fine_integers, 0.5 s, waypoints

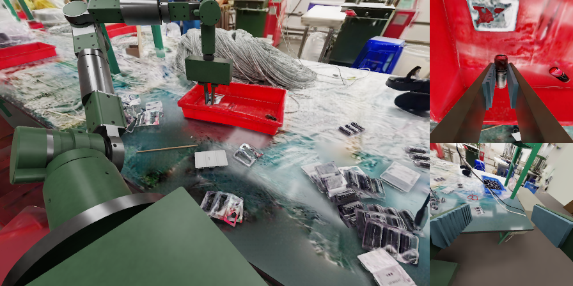R 263 -473 322, 93 -2 -37, 10 -95 29, 86. L 517 538 53, 0 -1 -100, 53 -85 1, 16. Base. Head 49 41. Camera 118 43 399, 49 57 -66, 76 -65 0
26337,-47318,32187,24307,3624,16363,8567,51727,53799,5297,30138,8632,44,1565,0,0,0,8533,7223

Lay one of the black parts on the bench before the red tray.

26350,-47309,32171,24333,3623,16349,8567,49168,47789,13618,31109,4197,162,0,-3,-2,-7,8533,7219
